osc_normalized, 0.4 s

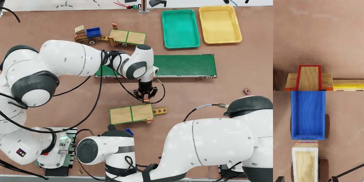R -42 172 180, 0 0 -100, -77 -64 0, 54. L 228 -12 82, -48 -3 -88, 17 -98 -6, 31. Camera -22 4 1024, 31 4 -95, 1 -100 -4

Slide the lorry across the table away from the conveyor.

[0.000, 0.000, 0.000, 0.000, 0.000, 0.000, -0.21, -0.001, -0.003, 0.001, 0.001, 0.001, 0.001, 1.00]
